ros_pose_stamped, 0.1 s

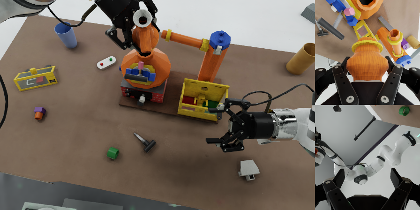R 362 -95 251, -21 98 1, -69 -14 -71, 87. L 542 102 348, -2 -58 -82, 81 -49 33, 73. Camera 140 4 763, 45 8 -89, 19 -98 1
right_pose: {position: {x: 0.3619, y: -0.0955, z: 0.2513}, orientation: {x: -0.676, y: 0.199, z: 0.338, w: 0.623}}
right_gripper: {position: 0.0873}
left_pose: {position: {x: 0.5418, y: 0.1017, z: 0.3484}, orientation: {x: 0.852, y: 0.428, z: -0.144, w: 0.266}}
left_gripper: {position: 0.0729}

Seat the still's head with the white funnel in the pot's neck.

right_pose: {position: {x: 0.3619, y: -0.0955, z: 0.2513}, orientation: {x: -0.675, y: 0.200, z: 0.339, w: 0.624}}
right_gripper: {position: 0.0876}
left_pose: {position: {x: 0.5826, y: 0.1093, z: 0.3482}, orientation: {x: 0.803, y: 0.492, z: -0.201, w: 0.270}}
left_gripper: {position: 0.0329}
